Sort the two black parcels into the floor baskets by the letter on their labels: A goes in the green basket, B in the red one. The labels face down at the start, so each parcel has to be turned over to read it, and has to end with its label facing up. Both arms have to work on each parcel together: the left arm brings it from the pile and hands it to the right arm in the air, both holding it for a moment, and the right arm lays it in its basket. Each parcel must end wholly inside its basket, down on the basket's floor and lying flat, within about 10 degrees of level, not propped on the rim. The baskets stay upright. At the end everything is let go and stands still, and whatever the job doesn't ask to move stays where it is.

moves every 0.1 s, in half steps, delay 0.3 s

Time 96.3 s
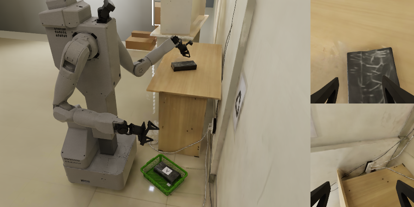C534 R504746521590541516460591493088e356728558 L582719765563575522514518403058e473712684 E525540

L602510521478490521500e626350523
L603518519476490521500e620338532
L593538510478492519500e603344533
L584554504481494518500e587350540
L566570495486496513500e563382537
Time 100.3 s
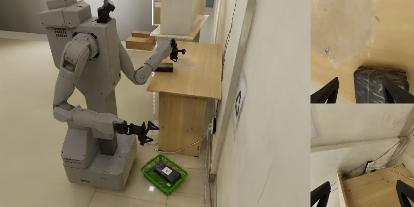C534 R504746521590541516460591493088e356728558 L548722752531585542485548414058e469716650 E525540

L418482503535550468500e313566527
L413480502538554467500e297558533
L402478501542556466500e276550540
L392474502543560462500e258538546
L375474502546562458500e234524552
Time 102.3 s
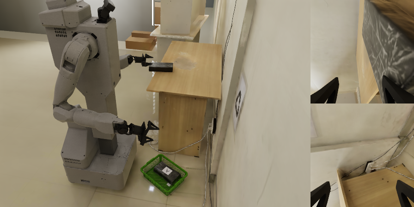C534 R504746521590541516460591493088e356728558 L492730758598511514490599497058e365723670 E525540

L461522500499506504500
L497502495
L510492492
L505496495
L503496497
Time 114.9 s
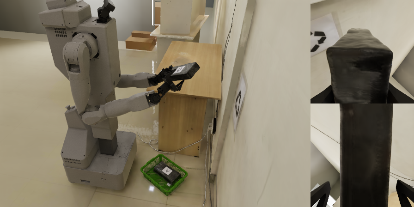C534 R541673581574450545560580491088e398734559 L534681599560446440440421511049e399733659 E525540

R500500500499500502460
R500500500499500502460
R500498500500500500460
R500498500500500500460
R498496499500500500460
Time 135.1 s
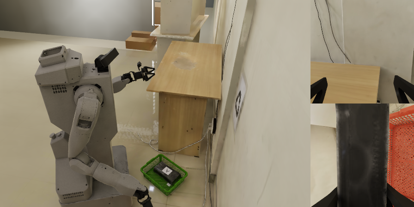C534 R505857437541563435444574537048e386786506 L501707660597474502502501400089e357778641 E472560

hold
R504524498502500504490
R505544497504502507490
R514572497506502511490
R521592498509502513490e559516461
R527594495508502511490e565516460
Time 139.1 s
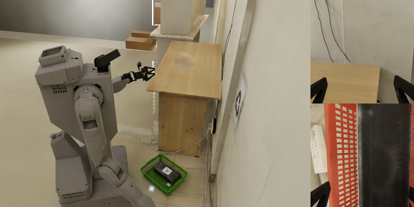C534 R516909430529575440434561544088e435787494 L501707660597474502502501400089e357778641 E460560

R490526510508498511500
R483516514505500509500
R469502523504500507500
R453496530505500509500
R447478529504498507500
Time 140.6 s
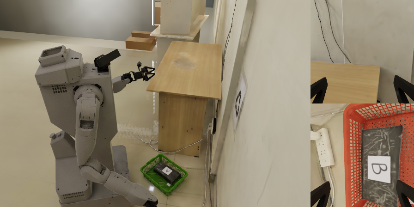C534 R507877437523580445429553546088e401788496 L501707660597474502502501400089e357778641 E460560

R474436512490502485500
R481474508496500493500
R488496507
R491506505
R493508504
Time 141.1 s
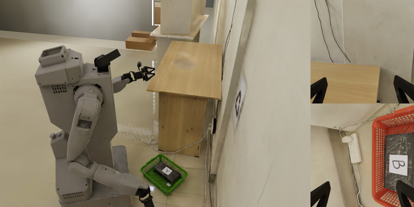C534 R504855439537567436440570539088e385786500 L501707660597474502502501400089e357778641 E460560

R492510502
R492508502
R495506503
R496506502
R498506501
hold
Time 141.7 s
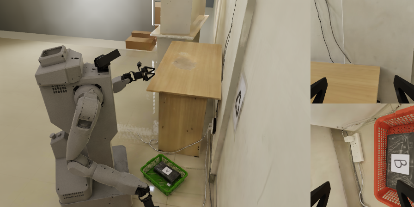C534 R504855439537567436440570539088e384785501 L501707660597474502502501400089e357778641 E460560

hold
hold
hold
hold
hold
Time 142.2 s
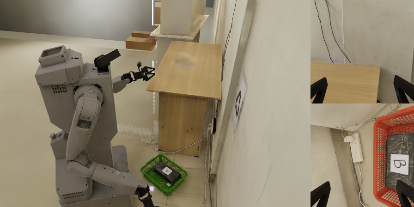C534 R504855439537567436440570539088e384785501 L501707660597474502502501400089e357778641 E460560

hold
hold
hold
hold
hold
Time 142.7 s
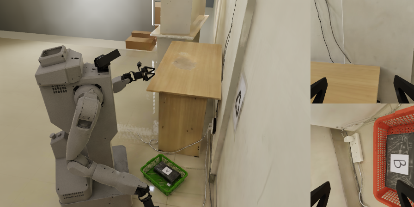C534 R504855439537567436440570539088e384785501 L501707660597474502502501400089e357778641 E460560

hold
hold
hold
hold
hold
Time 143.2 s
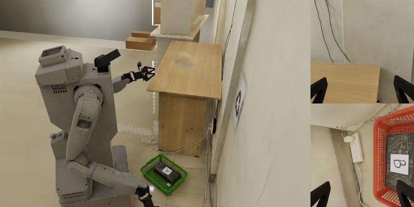C534 R504855439537567436440570539088e384785501 L501707660597474502502501400089e357778641 E460560

done
